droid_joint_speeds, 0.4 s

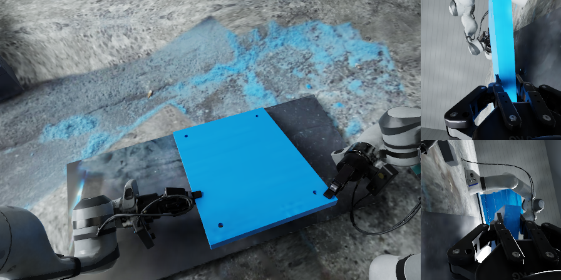R joints -97 64 62 -147 10 106 -30, 264 -259 158, -38 92 8, 18 -1 98, 28. L joints 31 41 -36 -131 -72 108 62, 404 77 121, -17 -99 1, -18 2 -98, 27. Camera 161 131 876, 47 -18 -86, -36 -93 0

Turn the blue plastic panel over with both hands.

[0.03, -0.01, -0.04, 0.01, 0.05, -0.03, 0.12, 1.00, 0.00, 0.01, 0.02, 0.01, 0.00, -0.03, -0.16, 0.40]
